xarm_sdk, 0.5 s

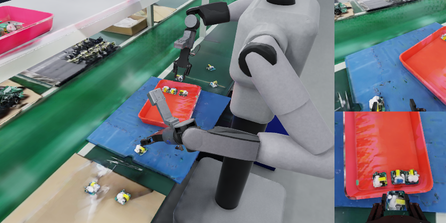R 373 -162 82, -2 50 -86, 100 4 0, 36. L 289 253 74, 68 -33 -65, -45 -89 -1, 69. Camera -49 784 715, 36 -68 -64, -89 -46 0
right.set_servo_cartesian([373.0, -161.6, 82.0, 179.7, -30.1, 92.7])
right.set_gripper_position(438)
left.set_servo_cartesian([289.3, 253.2, 74.0, -179.0, -49.1, -27.5])
left.set_gripper_position(836)

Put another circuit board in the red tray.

right.set_servo_cartesian([373.1, -162.1, 82.4, 179.7, -30.1, 92.6])
right.set_gripper_position(319)
left.set_servo_cartesian([273.6, 286.1, 68.0, -179.2, -50.7, -20.5])
left.set_gripper_position(849)
